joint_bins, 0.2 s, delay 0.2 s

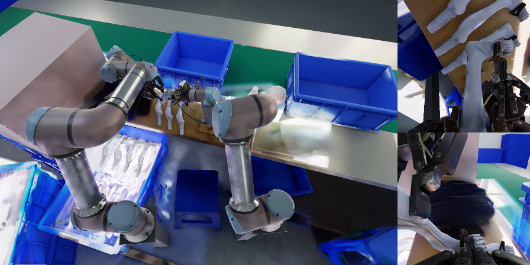R joints 101 -51 102 -195 -47 152, 654 145 163, 44 78 -44, 88 -48 3, 0. L joints 81 -66 82 -93 -132 -233, 588 168 232, -28 -65 -71, 80 -57 20, 36. Camera -180 22 1066, 53 -3 -85, -7 -100 -1

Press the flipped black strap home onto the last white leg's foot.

128 128 128 127 128 128 0 128 128 128 128 128 128 58
